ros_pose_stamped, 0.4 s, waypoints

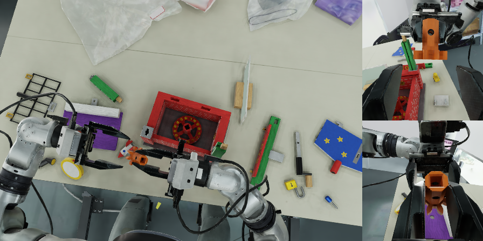R 201 74 237, 6 100 4, 97 -6 22, 18. L 210 117 219, -7 -100 -5, -98 7 -21, 52. Camera 141 -16 837, 24 4 -97, 17 -98 0
right_pose: {position: {x: 0.2014, y: 0.0739, z: 0.2373}, orientation: {x: -0.449, y: -0.527, z: -0.575, w: 0.435}}
right_gripper: {position: 0.0178}
left_pose: {position: {x: 0.2102, y: 0.1166, z: 0.2191}, orientation: {x: 0.438, y: -0.578, z: 0.521, w: 0.451}}
left_gripper: {position: 0.0520}

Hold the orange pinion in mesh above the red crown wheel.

right_pose: {position: {x: 0.2014, y: 0.0739, z: 0.2373}, orientation: {x: -0.448, y: -0.527, z: -0.576, w: 0.435}}
right_gripper: {position: 0.0000}
left_pose: {position: {x: 0.2072, y: 0.0967, z: 0.2211}, orientation: {x: 0.438, y: -0.577, z: 0.524, w: 0.448}}
left_gripper: {position: 0.0512}
